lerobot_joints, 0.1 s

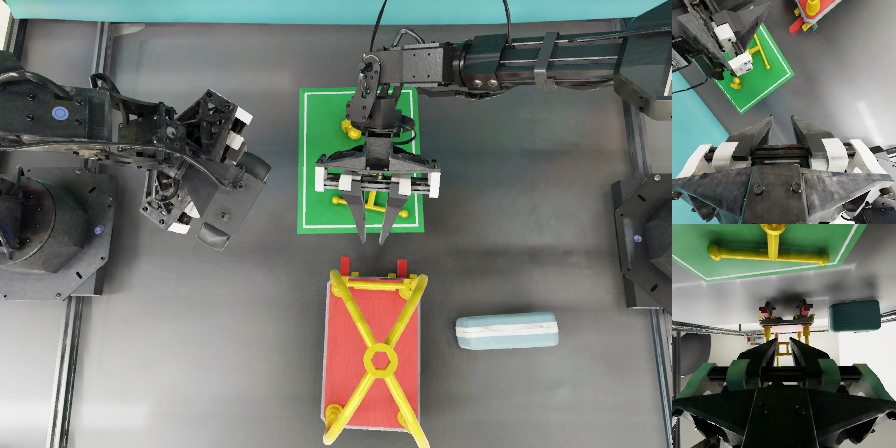R joints -20 34 -3 51 86 57, -8 -19 99, -82 2 -57, -6 -100 4, 15. L joints 6 -16 39 6 48 36, 47 155 153, 10 -30 -95, -82 51 -25, 30. Camera -134 3 680, 23 5 -97, 2 -100 -4
{"right_j1.pos": -20.4, "right_j2.pos": 34.2, "right_j3.pos": -2.8, "right_j4.pos": 51.3, "right_j5.pos": 85.8, "right_j6.pos": 57.4, "right_grip.pos": 24, "left_j1.pos": 5.7, "left_j2.pos": -15.5, "left_j3.pos": 39.1, "left_j4.pos": 5.6, "left_j5.pos": 48.4, "left_j6.pos": 36.3, "left_grip.pos": 47}

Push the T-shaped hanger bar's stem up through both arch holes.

{"right_j1.pos": -19.6, "right_j2.pos": 31.6, "right_j3.pos": -2.7, "right_j4.pos": 45.6, "right_j5.pos": 82.5, "right_j6.pos": 60.7, "right_grip.pos": 25, "left_j1.pos": 11.1, "left_j2.pos": -16.0, "left_j3.pos": 40.2, "left_j4.pos": 8.8, "left_j5.pos": 50.1, "left_j6.pos": 42.8, "left_grip.pos": 47}
